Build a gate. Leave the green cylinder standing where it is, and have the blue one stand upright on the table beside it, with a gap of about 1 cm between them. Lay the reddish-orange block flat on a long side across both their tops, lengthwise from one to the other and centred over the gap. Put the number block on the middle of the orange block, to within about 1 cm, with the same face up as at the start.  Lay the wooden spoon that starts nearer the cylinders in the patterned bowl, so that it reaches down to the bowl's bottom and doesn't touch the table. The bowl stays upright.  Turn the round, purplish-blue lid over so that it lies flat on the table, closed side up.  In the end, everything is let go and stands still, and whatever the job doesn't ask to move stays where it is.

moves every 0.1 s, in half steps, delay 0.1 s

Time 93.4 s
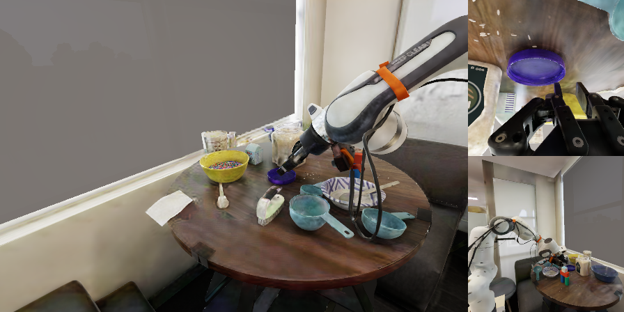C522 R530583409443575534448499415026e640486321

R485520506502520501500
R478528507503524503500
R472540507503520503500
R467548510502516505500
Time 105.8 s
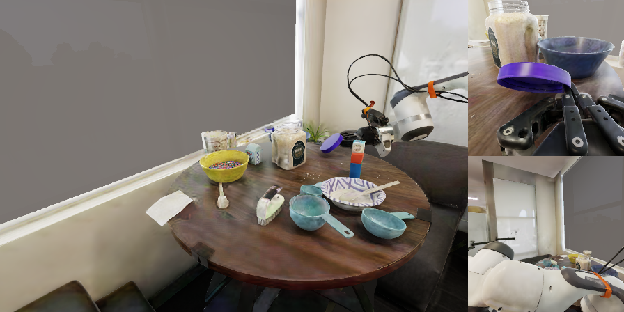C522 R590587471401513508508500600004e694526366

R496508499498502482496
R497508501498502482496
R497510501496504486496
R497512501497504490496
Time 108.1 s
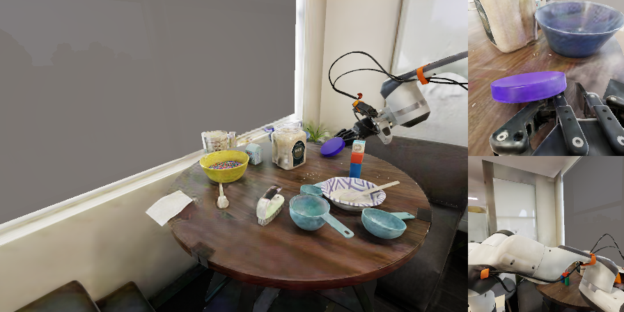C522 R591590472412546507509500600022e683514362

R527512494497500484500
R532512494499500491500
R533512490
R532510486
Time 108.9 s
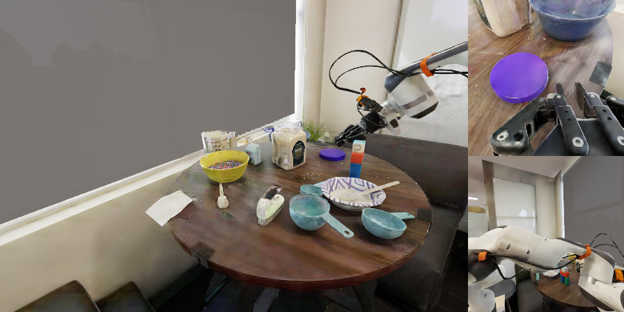C522 R601589473418556510511499599022e681508358

R537418479496494486540
R532408481495496484540
R525416483495496484540
R520428486495496484536
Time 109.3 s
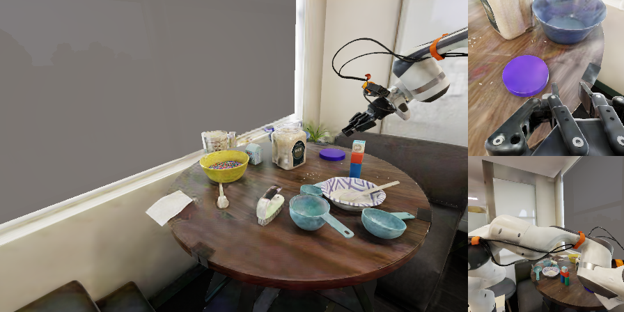C522 R607576471423563509511499599038e679502352

R510458489495496490527
R504484493495494496518
R499502496495494502509
R497512497494494504500e497510514
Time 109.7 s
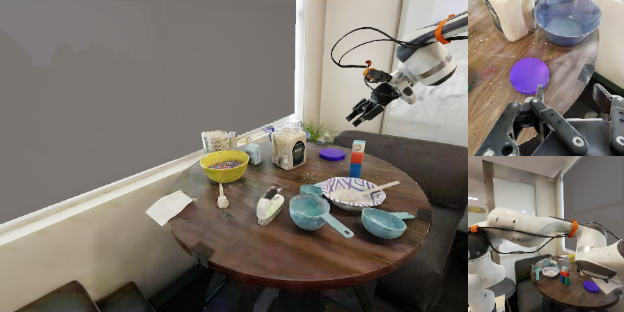C522 R609568470428569509511498599070e676497348

R494512498496494505500e499510515
R492506499496494505500
R487500500499494508500
R490498503499496508500
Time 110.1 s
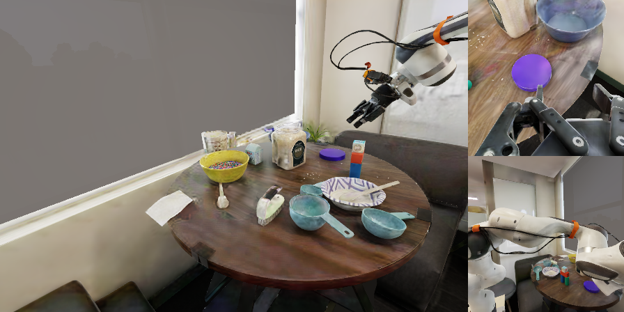C522 R610569469428569507510500599070e675498349

R494500506500498506500
R497502508
R498502506
hold
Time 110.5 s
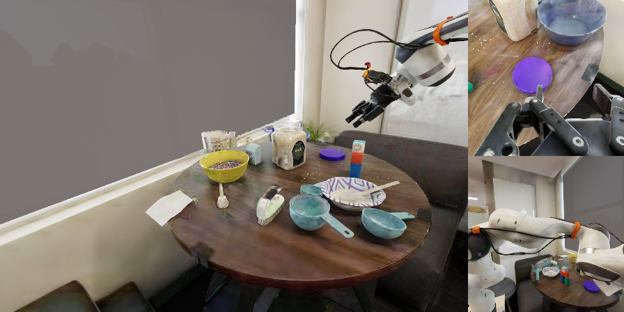C522 R609569470426568506509501600070e676498349

hold
hold
hold
hold
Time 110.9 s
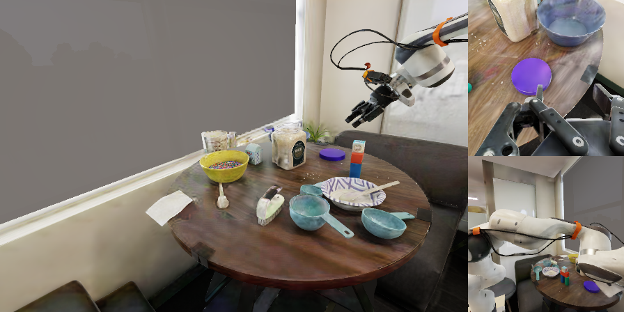C522 R609569470426567506509501600070e676499350

hold
hold
hold
hold
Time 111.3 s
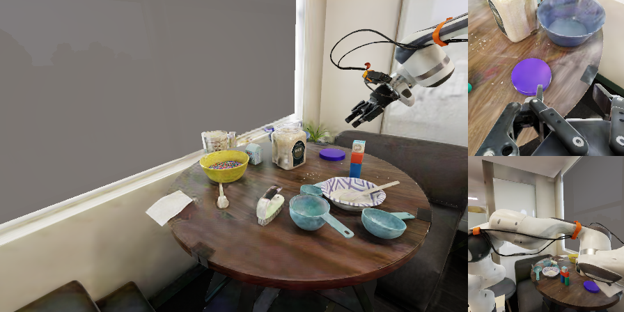C522 R609569470426567506509501600070e676499350

hold
hold
hold
hold
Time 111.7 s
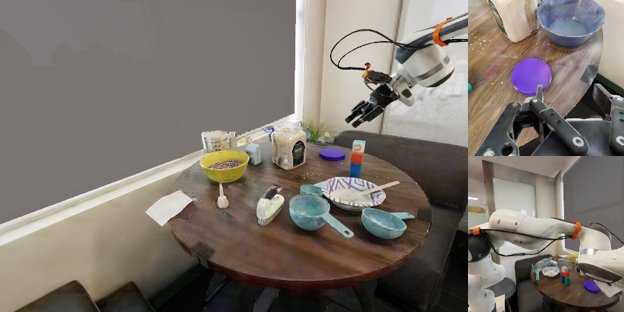C522 R609569470426567506509501600070e676499350

hold
hold
hold
hold
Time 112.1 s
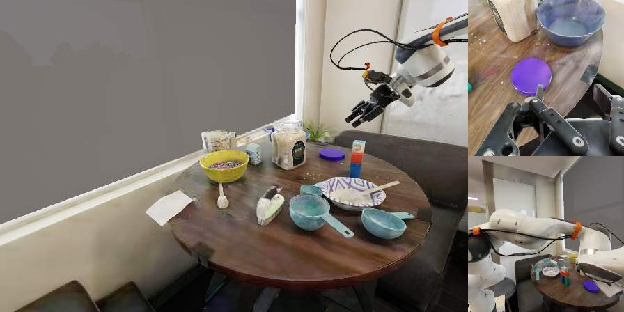C522 R609569470426567506509501600070e676499350

done
